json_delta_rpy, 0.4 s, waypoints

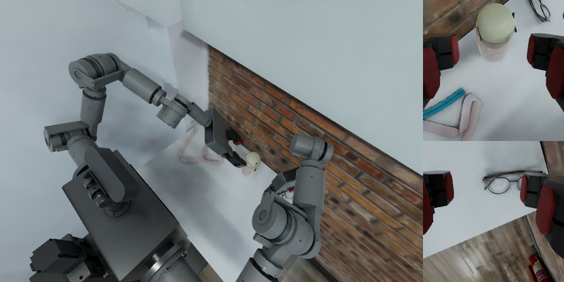R 545 -293 125, 2 4 -100, 89 -45 0, 106. L 529 -36 210, 39 -39 -84, -70 -71 0, 106. Camera 86 -283 1106, 37 38 -85, 72 -69 0

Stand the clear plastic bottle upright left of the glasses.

{"right": {"position": {"x": 0.1, "y": -0.1, "z": 0.0}}, "left": {"position": {"x": -3.1, "y": -0.6, "z": -3.8}, "rotation": {"roll": 0.3, "pitch": 0.6, "yaw": -0.2}}}
